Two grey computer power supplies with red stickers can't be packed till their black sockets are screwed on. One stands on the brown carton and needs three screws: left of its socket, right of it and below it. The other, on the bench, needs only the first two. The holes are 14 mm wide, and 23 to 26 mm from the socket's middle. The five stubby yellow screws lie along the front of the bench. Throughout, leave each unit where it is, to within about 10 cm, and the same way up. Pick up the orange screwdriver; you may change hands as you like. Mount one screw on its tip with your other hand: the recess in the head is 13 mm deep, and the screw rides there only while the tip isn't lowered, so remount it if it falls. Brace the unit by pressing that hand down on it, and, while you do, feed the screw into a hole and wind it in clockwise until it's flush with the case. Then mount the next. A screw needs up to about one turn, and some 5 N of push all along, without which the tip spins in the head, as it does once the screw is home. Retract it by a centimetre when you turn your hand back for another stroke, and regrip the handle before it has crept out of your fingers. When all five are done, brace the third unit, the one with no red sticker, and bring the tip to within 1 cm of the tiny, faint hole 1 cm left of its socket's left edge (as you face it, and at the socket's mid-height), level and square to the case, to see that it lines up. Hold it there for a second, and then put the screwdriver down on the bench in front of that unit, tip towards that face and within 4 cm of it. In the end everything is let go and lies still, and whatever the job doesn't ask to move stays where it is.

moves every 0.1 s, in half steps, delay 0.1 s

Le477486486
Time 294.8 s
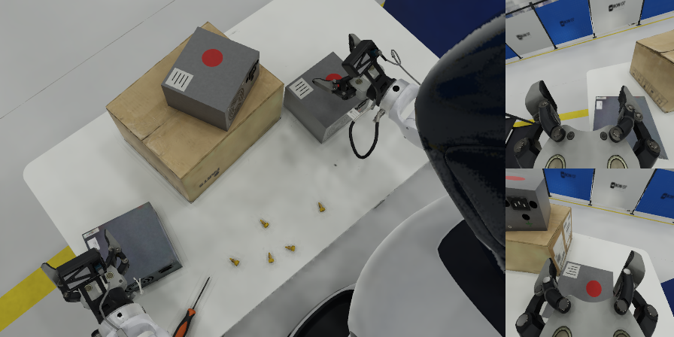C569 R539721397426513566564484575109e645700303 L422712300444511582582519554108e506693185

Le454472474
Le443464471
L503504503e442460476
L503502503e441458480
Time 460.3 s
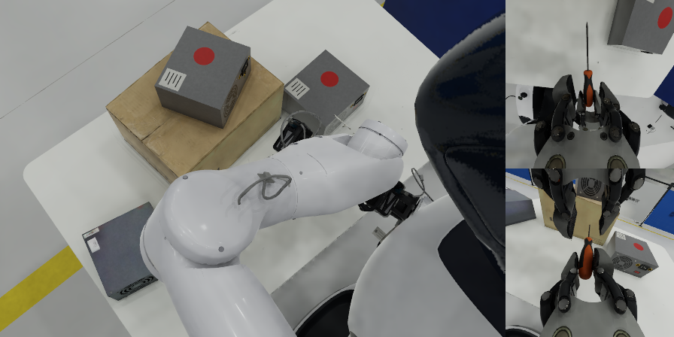C569 R546736336417508556552474581024e652684263 L538728342493593537555473579041e486630283

L498534512
L497546513
L495538509
L496528505
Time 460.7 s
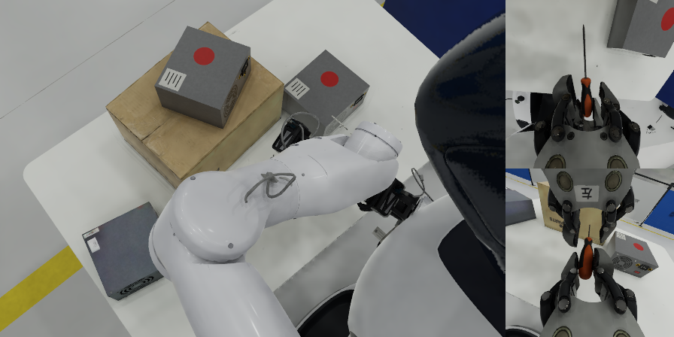C569 R546735336417508556552474581024e652684263 L538734345493592538555472578041e487633283

L499516504499498502460
L499508502499498502460
L500504500500500500472
L500502500500500500482
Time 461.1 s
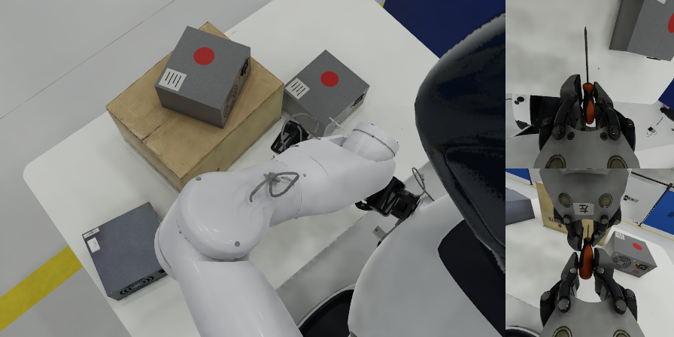C569 R546735337418508556553473581024e652684263 L537736345492593537555473579019e488635284

L500502500500500500482
L500502500500500500482
R498500499500500500521
R500500497500500500521
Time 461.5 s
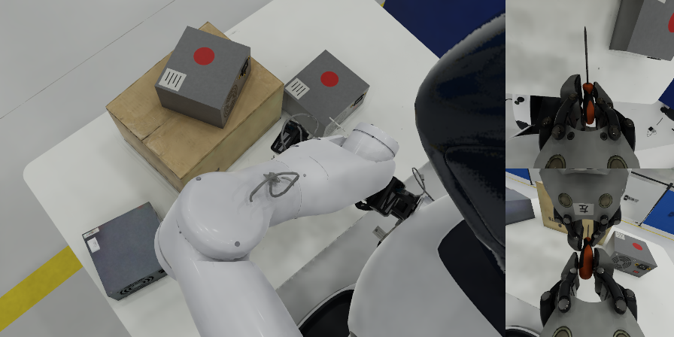C569 R546736337418508556553473581025e652684263 L537737345492593537555473579018e488635284

R500500497500500500516 L498488499
R503502503 L497476495
R502500504 L485458487
L474446478500502503490
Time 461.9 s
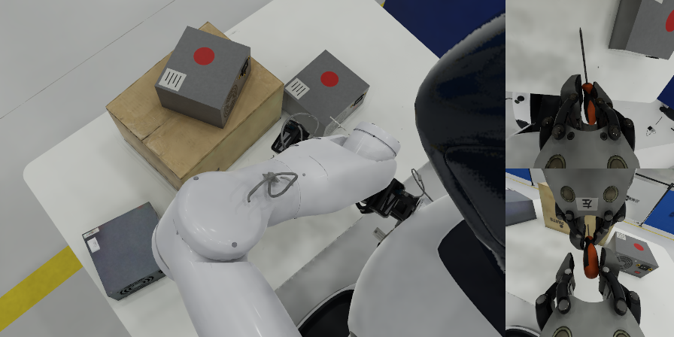C569 R546735336417508556552474581042e652684262 L537734344493593537555473579017e487633283

L460462464499506504490e467446478
L454484452499510504490e465452473
L452496452498510506490
R494502501497498500460 L453504450496508505490
